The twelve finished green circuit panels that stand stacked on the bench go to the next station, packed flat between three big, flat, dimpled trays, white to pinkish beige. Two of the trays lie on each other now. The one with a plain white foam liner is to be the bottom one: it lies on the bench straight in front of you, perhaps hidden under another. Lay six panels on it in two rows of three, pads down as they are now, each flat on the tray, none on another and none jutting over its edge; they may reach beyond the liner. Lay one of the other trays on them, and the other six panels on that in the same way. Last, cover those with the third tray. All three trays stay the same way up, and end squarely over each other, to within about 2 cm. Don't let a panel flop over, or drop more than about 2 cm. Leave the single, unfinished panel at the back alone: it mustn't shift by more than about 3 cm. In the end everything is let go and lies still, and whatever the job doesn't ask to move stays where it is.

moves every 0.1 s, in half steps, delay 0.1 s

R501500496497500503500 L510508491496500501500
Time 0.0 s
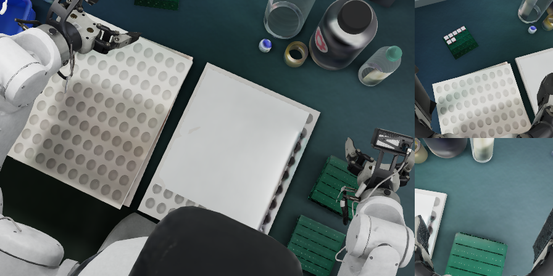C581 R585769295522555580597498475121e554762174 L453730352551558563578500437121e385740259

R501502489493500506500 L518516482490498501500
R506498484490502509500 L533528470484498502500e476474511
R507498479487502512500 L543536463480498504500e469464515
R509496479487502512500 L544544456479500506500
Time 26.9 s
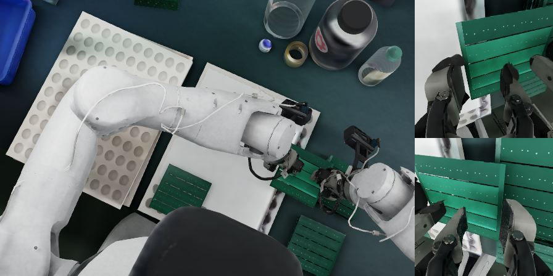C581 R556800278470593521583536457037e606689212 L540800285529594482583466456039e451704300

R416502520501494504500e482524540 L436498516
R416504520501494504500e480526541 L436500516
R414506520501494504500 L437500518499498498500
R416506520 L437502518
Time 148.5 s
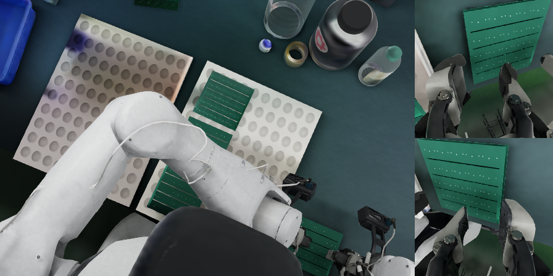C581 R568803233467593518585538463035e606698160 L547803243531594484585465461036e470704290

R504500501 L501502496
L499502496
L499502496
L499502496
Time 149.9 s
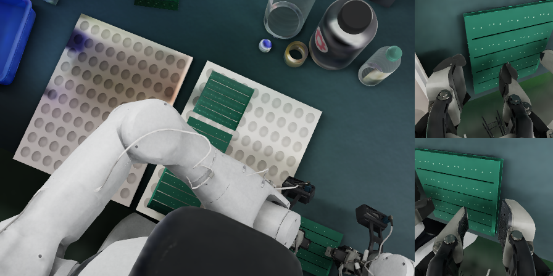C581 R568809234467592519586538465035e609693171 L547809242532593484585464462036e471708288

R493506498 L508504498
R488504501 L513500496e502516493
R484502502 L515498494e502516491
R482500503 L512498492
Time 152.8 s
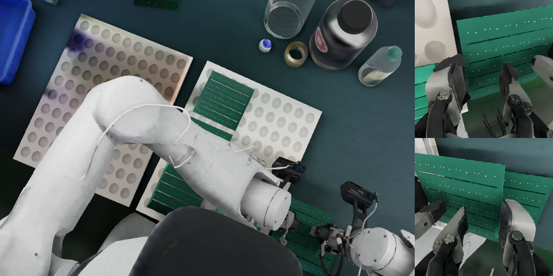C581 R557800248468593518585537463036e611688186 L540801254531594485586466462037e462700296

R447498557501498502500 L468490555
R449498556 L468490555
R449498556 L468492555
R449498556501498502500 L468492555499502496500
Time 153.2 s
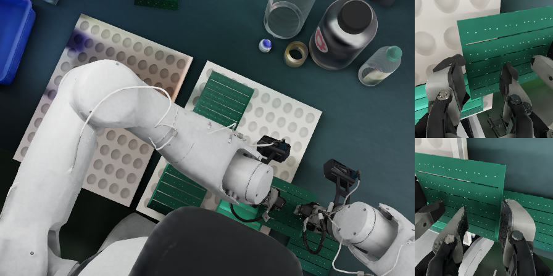C581 R547800261468593518585537463036e608689203 L531800267530594485586466461037e453694301

R448500558 L466492555
R448500558 L466492555
R449500556501500502500 L468492555
R451500554 L469494552e455492511
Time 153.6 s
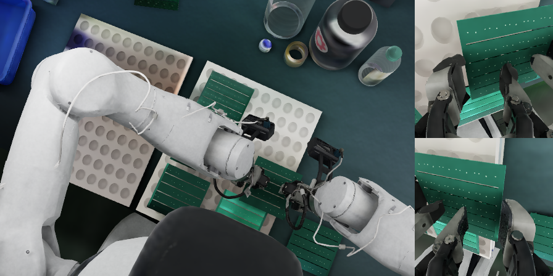C581 R539800272468593518585537462036e604691215 L522800279530594484585466460037e445691304

R466500533 L483494530e471498506
R478508519 L494504516
R479518514 L497512511
R480516512 L498514509
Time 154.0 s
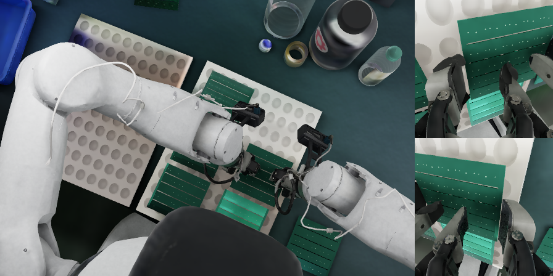C581 R535802278468593519585537462036e601693221 L519802285531594485585466460037e441690305

R486512502 L502508499
R495506497 L502502499
R501504496 L498500501
R506502492 L493498504
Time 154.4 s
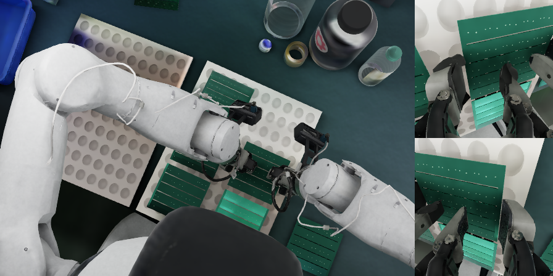C581 R534803278467593519585538463036e601694222 L518804285531594484585465460037e440691305

R510500491 L489498505
R508492491 L490490507
R504484493 L493480506
R505476495 L495472505
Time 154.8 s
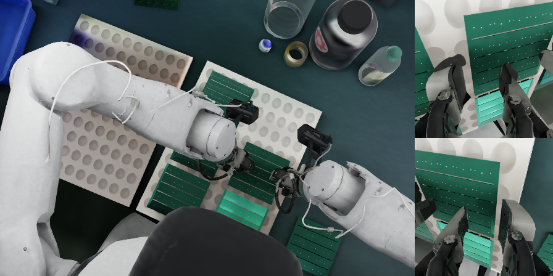C581 R536802277467592519585538463035e602693221 L516802286531594484585465460036e438690306

R505472495 L497466505
R501482496 L499476504
R497494497 L501488504
R497500497 L501496502
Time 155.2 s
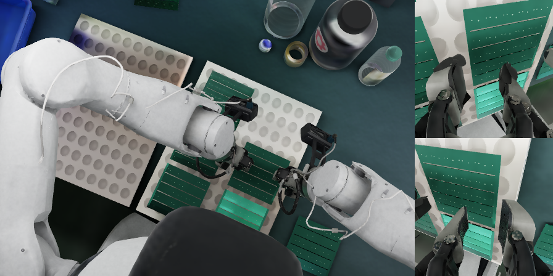C581 R537798277467593519585538463035e602691219 L515798286531594484585465460036e436687306

L501496504
L501496504
L501498502
hold
hold
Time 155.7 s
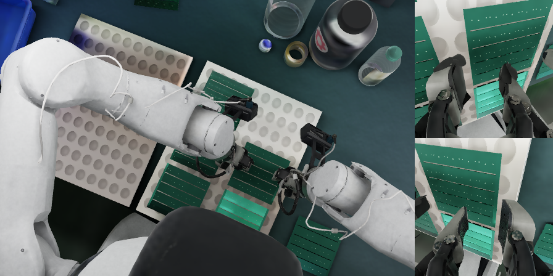C581 R537798277467593519585538463035e603691219 L515798286532594484585465461036e436687306

hold
R507500488 L509500489
R514502477 L517500479
R529504463 L527502457
R538502452 L534504445
R541502447 L538506437
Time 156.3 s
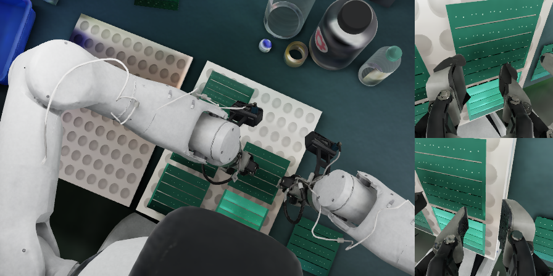C581 R540798271467593519585538463035e605690214 L519798282532594485585465461036e439689305

R539502447 L539506439
R539504447 L537504442
R539504447 L538504443
R539502447 L539504441500500500500e535536486
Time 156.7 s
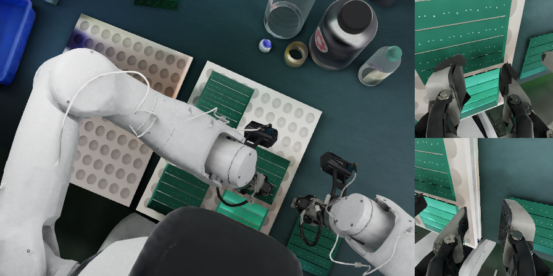C581 R549799259467593518585538463035e609689200 L528799269532594484585465461036e448694303

R539502447500500500500 L539506441e537536483
R539502447 L539506439498498499500
R537504448 L537506442
R538508450 L537508442
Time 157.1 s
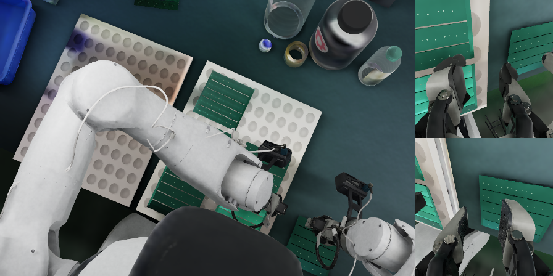C581 R557800248467593518586537464035e611689187 L536800259532594485586465463036e455700300

R536510452 L538512443
R523506471 L523510464
R517508479500500500500 L517510470e531504483
R518510476 L519514472e532502481
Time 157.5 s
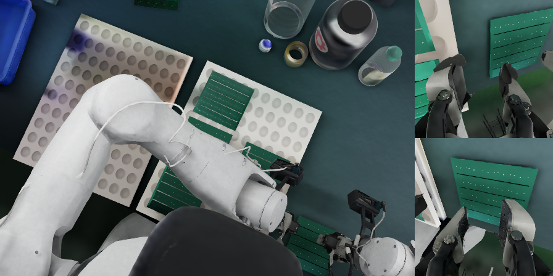C581 R562801241467593518585537464035e610690176 L541801251532593484586464463036e461703296

R520512474 L519514472
R517510481 L515512479500498500500
R516510485 L511512480
R513508488 L509508481
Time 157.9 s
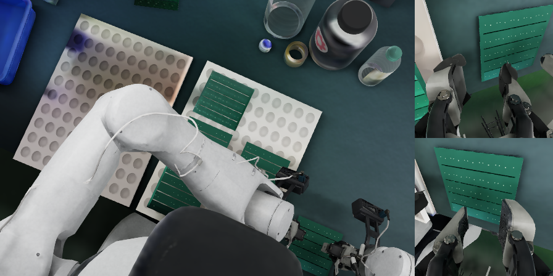C581 R565804236467593518586537465035e609693170 L544804246532593485586464463036e466705293

R512506490 L508506483
R510506491 L506506486
R510506491 L506506486
R509506489 L507506488
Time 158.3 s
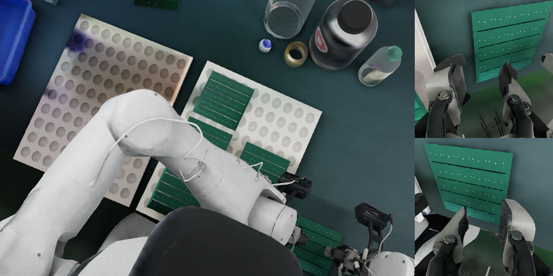C581 R567805234467593518586537464035e609694167 L546804244532593485586464463036e468706291

R510506491 L507506488
R507504496 L504504491
R504502501 L500502494
hold
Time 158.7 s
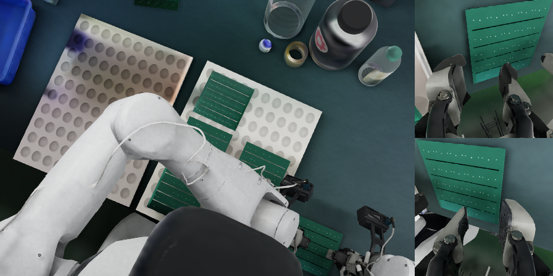C581 R568805233467593518585537464035e608695165 L547805243532593485586464463036e469707290

hold
hold
hold
hold
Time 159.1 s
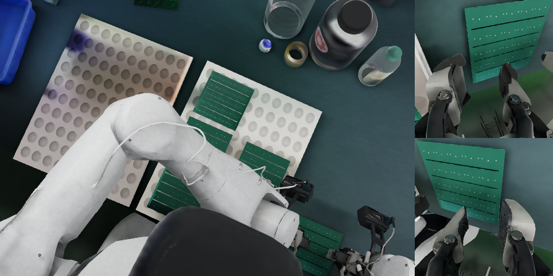C581 R568805233467593518586537464035e608694166 L547805243532593485586464463036e469708290

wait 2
R500510500 L502512499
R498522501 L504524499
R498530499498498501500 L503530497500502500500
R499530496 L503530497
R501522496 L501520498
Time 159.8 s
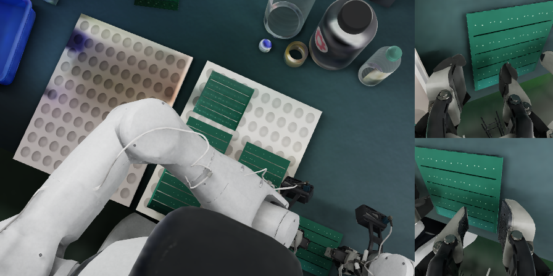C581 R568810234467592518585538464035e610693173 L547810242532593485586464463036e470709288

R499514496 L501512498
R494506502 L507504496
R488502503 L513502494
R487500504 L513500494e502514491
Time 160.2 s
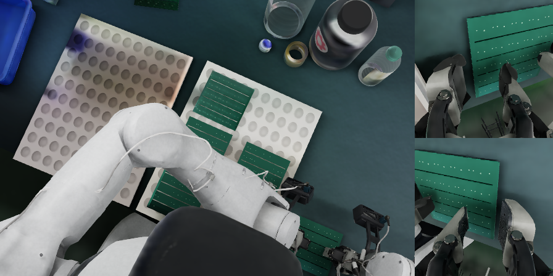C581 R567812234467593518586537464035e610692177 L549812242532593485586464463036e471711287

R484498502 L511498495e500514494
R490496501 L507496494
R492494500 L506494498
R492482500 L506482498
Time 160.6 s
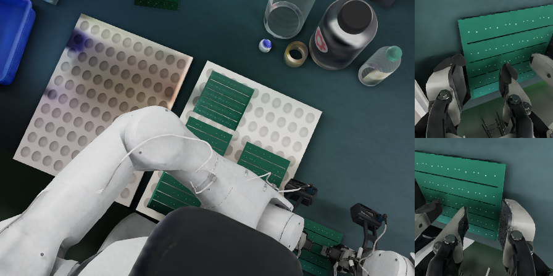C581 R566812235468593517586537464035e610692176 L549812241531594485586465462036e471712286

R492472502 L505470496
R491460505 L508458498
R491454505 L508452500
R491456507 L508454500
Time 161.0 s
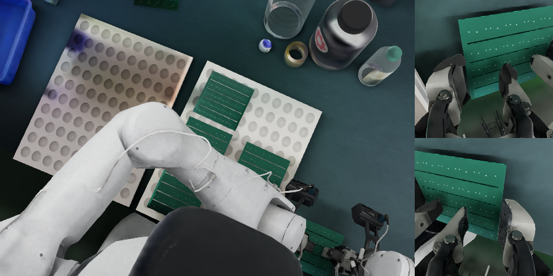C581 R566807234468593516586536464035e610693172 L549807241531594485586466462036e471710287

R490460509 L508458500
R490476507 L508474500
R490488507 L508486500
R490494503 L507492496
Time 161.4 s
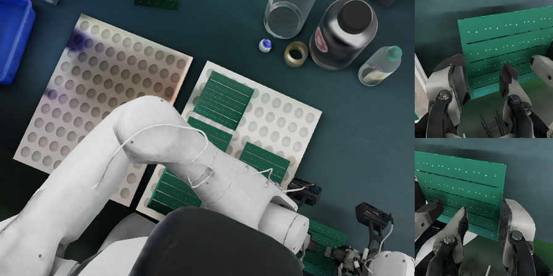C581 R566801235468593517586536464035e608695164 L549802241531594486586466462036e470707289

R490496501 L507492496
R490496501 L509492495
R490496501 L509492495
R490496503 L507492496
R490496501 L507492496
R490496501 L509492495
R490496501 L509492495
R488496510 L505490503
R486494516 L503490510
R482492532 L501490527
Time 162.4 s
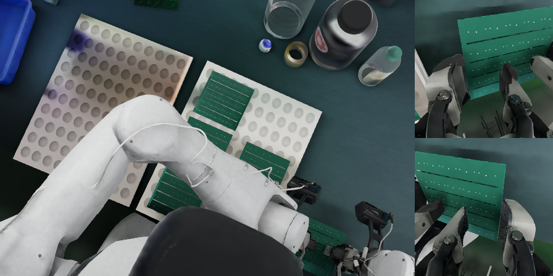C581 R566801236468593518586536463035e608694167 L549801243531594486586466462037e470707290

R480494547 L497488542e488468518
R478492560 L495486555e484462523
R475492565 L493486562499502496500
R474494568 L491486565
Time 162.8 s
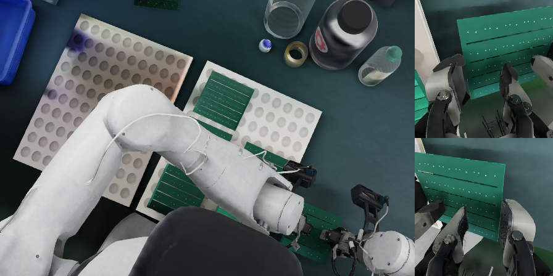C581 R563800246468593518585537463036e610688182 L546801252530594485586466462037e467702293

R474494568 L492486567
R474494570 L492488567
R475494572 L492488567
R475496572 L492490567499502498500
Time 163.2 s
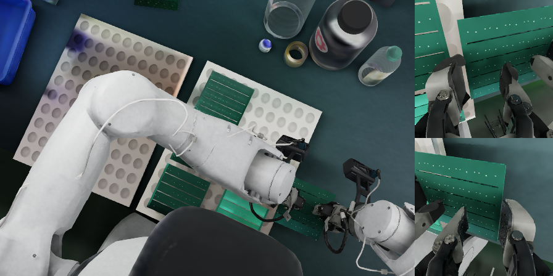C581 R559799261467593517585537463036e609687199 L542800268530594485586466462037e461697298

R477496571502500501500 L493490569
R477496571 L493490569
R475496572 L493492569
R474498570 L492492567
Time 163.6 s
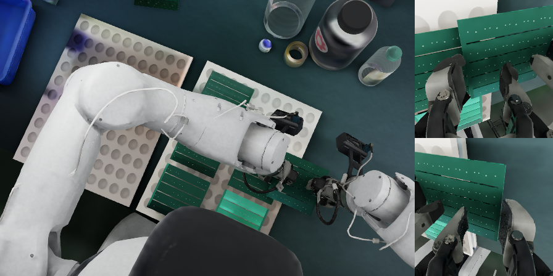C581 R555799275468593518585537463036e605688212 L539800282530594484586466461037e457693300

R475496572 L490492567
R475496572 L490492567
R473496572 L491492569
R473496572501500502500 L491492569499502496500
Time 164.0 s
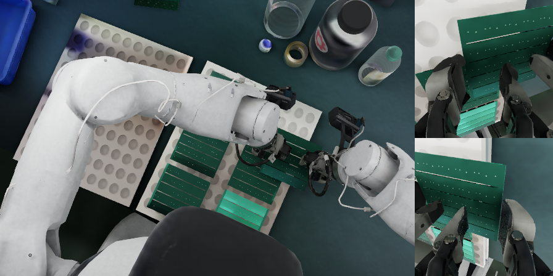C581 R552799289468593518585537463036e600690223 L535799296530594484586466461037e453692302

R473496572 L491492569e483506505
R474498570 L490494567e487508504
R475500565 L492498560
R480500541 L498498536
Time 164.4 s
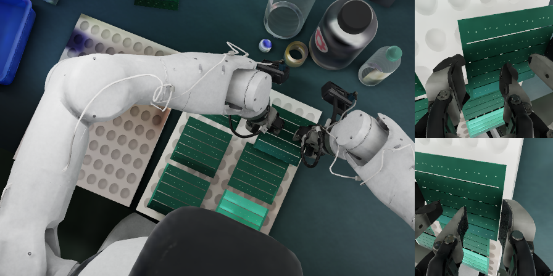C581 R549800303468593518585537462036e594693232 L532799310531594484585465461037e451693302

R485510521 L501510516
R487522514 L502520508
R488520508 L502520501
R490512501 L505512496
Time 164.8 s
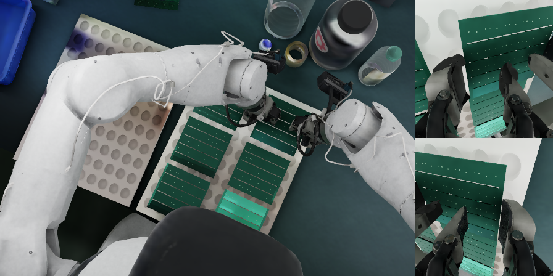C581 R548803306468593518585537463036e590695236 L531803314531594484585465461037e452695302

R496506499 L501504498
R501502496 L496500499
R507500494 L492498502
R512498492 L489498505
